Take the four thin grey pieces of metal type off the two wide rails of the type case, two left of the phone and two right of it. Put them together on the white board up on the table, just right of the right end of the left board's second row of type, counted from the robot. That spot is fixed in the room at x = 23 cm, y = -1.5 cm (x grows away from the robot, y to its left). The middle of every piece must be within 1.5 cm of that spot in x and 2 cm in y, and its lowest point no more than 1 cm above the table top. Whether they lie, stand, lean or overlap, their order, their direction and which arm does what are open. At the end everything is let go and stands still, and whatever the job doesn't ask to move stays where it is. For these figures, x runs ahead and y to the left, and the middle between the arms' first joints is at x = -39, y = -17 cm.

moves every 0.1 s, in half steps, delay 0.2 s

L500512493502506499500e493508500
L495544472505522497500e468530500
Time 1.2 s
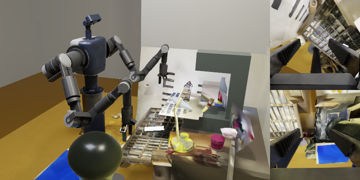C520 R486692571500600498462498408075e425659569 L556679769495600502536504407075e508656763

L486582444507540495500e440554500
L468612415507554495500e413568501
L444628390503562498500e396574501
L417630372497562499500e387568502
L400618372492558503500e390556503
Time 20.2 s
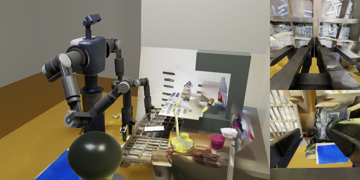C520 R486692571500600498462498408075e425659569 L528741732509600497468500405001e475685795

hold
L500492500
L500486500
L501464497
L498442494
L502416479
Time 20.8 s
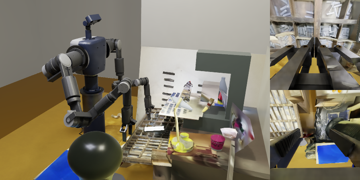C520 R486692571500600498462498408075e425659569 L528739733509600498469501405001e475685792

L506398469499502503500
L503394447496498508500e505462373
L516394445496500505500
L539396454
L548398453498502501500e595438454
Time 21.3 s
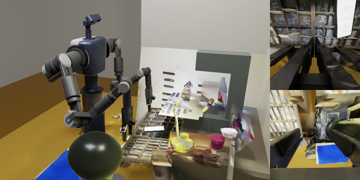C520 R486692571500600498462498408075e425659569 L529715727506600499468501405002e475679769

L555404453499502503500e604428465
L568406458501502502500
L572410456
L571414451500500500500e590408475
L572418453501502502500e594400489
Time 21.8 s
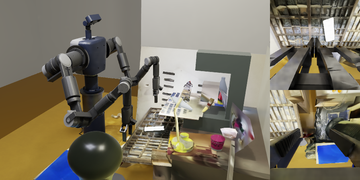C520 R486692571500600498462498408075e425659569 L542691716502600500466500406002e498661757

L583420462503502501500
L579424453
L574424442
L541452465e542422498
L513480491e525472512
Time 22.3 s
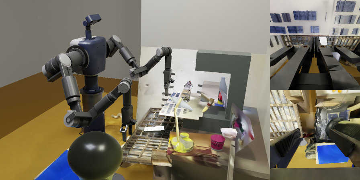C520 R486692571500600498462498408075e425659569 L560672703500600500466500406002e516637751

L506498505
hold
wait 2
L504504492e505494504
L514514474499506498500e518480512
L523528463501508497500e532464522
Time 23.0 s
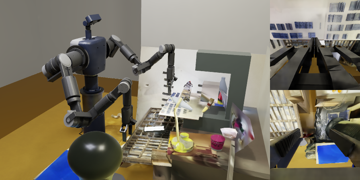C520 R486692571500600498462498408075e425659569 L563668699500600500465500406002e521627751

L532542469e540450526
L539546486503498501500e539446529
L540542502503492501500e531450525
L530526511504492499500e520468515
L515510507e506486505
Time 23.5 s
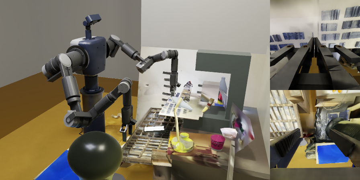C520 R486692571500600498462498408075e425659569 L569678690500600498463498407002e528619756

L504500502
hold
hold
hold
L500498500500500500519
L500496500500500500519
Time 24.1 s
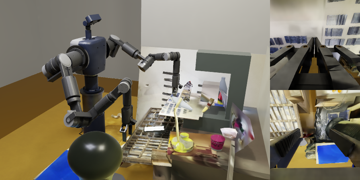C520 R486692571500600498462498408075e425659569 L572680691500600500465500406002e531615758

L500482500500500500513
L500468500
L477456499
L454450497
L447456497
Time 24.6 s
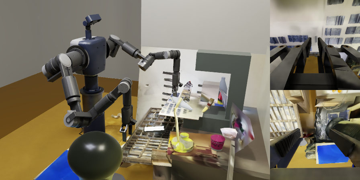C520 R486692571500600498462498408075e425659569 L571675692500600501465501406019e531613758

L447464497
L448466495e504504509
L447466497e505500507
L474480501
L494496499
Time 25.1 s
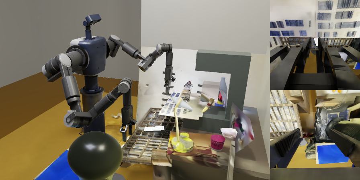C520 R486692571500600498462498408075e425659569 L557664691499600500466500406019e531615758

hold
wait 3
L483528490e492518496
L438598463505498504500e470558477
L374672436508498509500e439600457
L318708421507502510500e413624451
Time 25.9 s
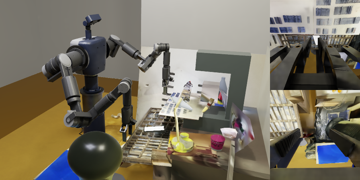C520 R486692571500600498462498408075e425659569 L552668689500600501466501406019e529619758

L284700422503504512500e398622454
L293656438499504513500e402600463
L353594463500506510500e431564477
L434536485501504504500e468524488
L485506496
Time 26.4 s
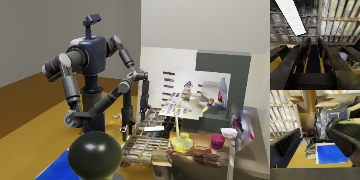C520 R486692571500600498462498408075e425659569 L508713672492600504466501406019e510644748

hold
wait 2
L512512492496502498500e499502503
L541546474492512491500e499506506
L574582464488522482500e499508506
L594596467487526477500e500512510
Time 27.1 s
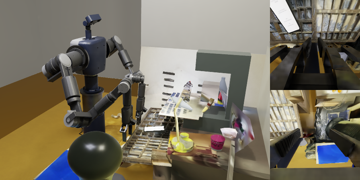C520 R486692571500600498462498408075e425659569 L506717668493600501463498407019e506647746

L592588478491528477500e498512508
L560556493497518485500e498506504
L524524500500506493500e498502501
L504506502
hold
